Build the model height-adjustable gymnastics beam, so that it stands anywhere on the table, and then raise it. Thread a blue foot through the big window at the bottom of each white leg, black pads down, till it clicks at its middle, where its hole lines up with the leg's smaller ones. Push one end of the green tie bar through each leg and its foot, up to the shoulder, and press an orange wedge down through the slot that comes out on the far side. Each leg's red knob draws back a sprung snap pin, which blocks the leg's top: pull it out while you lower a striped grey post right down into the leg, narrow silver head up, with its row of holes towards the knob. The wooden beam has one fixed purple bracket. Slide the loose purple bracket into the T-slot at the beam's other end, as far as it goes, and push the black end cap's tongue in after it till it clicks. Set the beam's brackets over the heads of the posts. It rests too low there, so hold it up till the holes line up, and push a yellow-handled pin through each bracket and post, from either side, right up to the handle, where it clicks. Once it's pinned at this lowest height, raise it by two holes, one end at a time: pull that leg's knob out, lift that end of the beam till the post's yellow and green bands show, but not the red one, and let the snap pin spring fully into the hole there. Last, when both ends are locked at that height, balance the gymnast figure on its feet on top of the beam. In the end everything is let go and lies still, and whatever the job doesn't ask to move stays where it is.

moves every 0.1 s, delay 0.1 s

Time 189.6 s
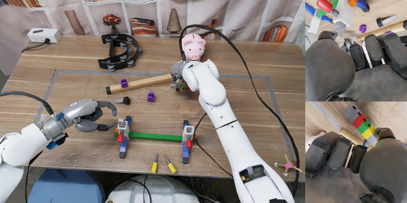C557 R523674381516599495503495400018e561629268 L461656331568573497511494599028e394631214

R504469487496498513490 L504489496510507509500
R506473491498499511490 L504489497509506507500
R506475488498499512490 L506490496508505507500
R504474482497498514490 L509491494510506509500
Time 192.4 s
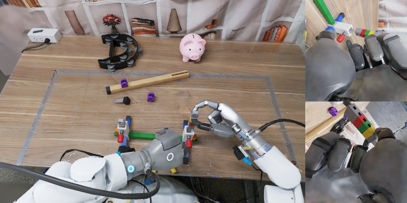C557 R528643327404527509491502400018e563643203 L510652307506575566593472524032e397633232

R499502499 L529511492511511511500
L525512495511510511500
L516508496506506506500
L514508496505506505500
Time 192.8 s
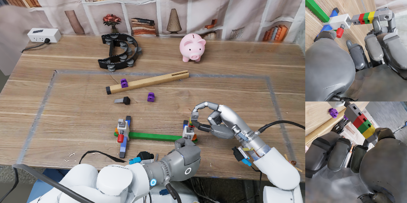C557 R528643327404526509491501400018e563643203 L519656305505564577598483508032e403636239

L512508500507506507500
L512509499507506507500
L509506499505504504500
L507506499503504503500
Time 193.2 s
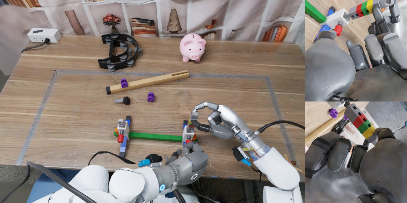C557 R528644326404526508491501400018e563643203 L523659305505557582600491500032e406636244

L507506500503504504500
L506506502504504504500
L506506501504504504500
L505506501504503504500
